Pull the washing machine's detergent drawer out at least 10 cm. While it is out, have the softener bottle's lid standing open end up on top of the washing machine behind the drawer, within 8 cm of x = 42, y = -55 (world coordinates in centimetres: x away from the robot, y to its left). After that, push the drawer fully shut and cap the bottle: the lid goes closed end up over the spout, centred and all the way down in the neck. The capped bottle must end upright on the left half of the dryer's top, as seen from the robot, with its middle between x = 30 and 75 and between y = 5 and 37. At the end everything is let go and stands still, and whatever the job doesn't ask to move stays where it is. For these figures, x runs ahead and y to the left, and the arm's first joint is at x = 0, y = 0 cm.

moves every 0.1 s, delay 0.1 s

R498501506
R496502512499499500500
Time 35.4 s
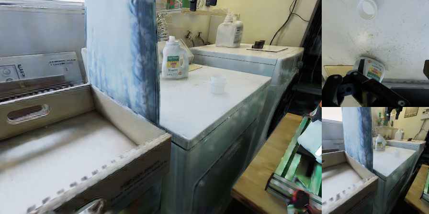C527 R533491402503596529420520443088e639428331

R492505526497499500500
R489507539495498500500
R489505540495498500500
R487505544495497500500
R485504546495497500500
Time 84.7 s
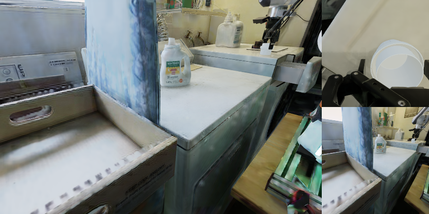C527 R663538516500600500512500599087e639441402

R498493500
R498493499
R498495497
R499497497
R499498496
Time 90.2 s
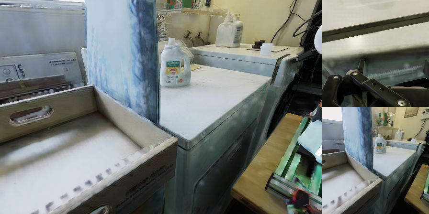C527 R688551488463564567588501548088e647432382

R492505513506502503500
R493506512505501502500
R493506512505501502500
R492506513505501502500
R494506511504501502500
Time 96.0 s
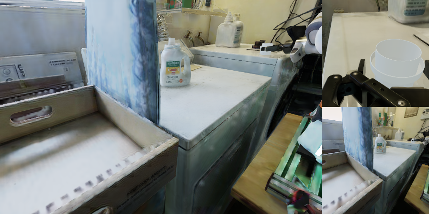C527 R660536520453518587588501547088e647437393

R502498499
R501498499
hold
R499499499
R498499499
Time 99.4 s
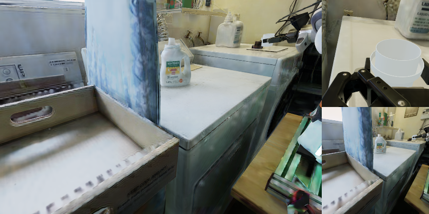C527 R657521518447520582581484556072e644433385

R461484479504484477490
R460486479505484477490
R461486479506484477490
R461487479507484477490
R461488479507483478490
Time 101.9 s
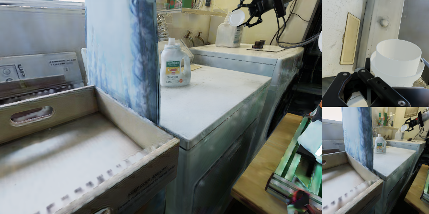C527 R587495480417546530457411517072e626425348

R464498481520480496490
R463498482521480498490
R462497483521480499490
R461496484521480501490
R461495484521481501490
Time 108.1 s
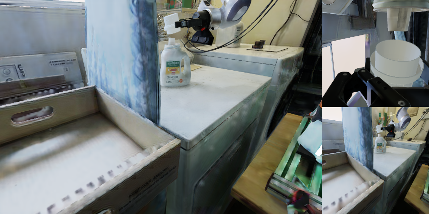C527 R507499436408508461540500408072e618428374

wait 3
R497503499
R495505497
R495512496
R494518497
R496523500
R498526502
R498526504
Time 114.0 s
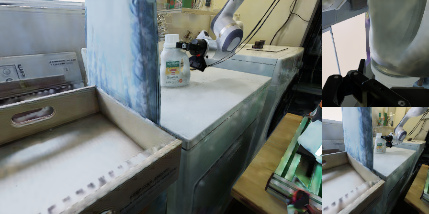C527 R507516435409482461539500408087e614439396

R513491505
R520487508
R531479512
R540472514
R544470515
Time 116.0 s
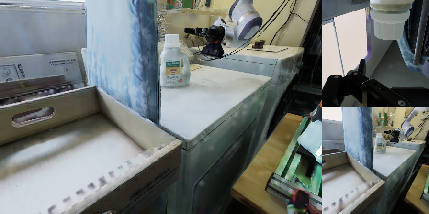C527 R527503443409483462539499408087e621433389

hold
hold
hold
hold
hold
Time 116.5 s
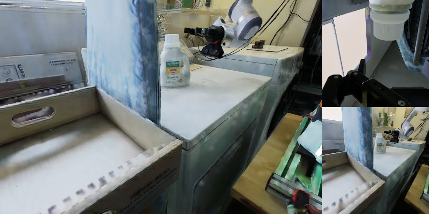C527 R527503443409483462539499408087e621433389

hold
hold
hold
hold
hold
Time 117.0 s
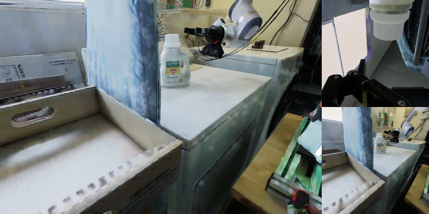C527 R527503443409483462539499408087e621433389

hold
hold
hold
hold
hold
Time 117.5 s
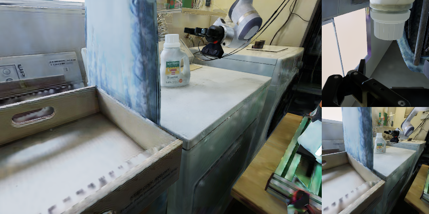C527 R527503443409483462539499408087e621433389

done
